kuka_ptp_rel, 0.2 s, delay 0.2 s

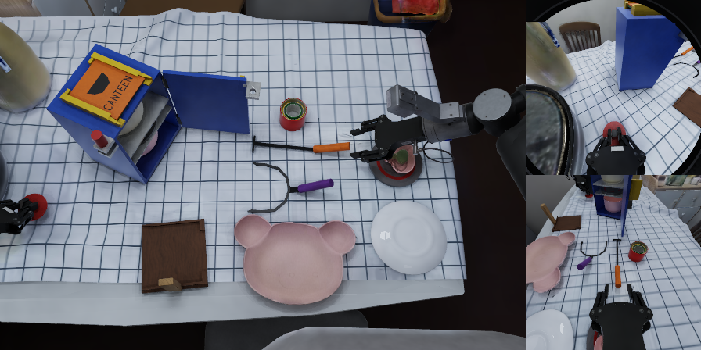R joints 43 34 -50 -51 19 -4 68, 502 -130 58, 9 77 -63, 99 -11 0, 44. L joints 19 64 -3 -64 -38 2 -50, 382 535 45, 62 -35 -70, -50 -87 0, 15. Camera 116 73 856, 37 -1 -93, -1 -100 0

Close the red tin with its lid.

R: GRIP(43.6)
L: PTP_REL {A1 7.47, A2 -0.78, A3 -6.73, A4 -4.77, A5 -1.90, A6 -0.59, A7 0.31}
L: GRIP(8.3)
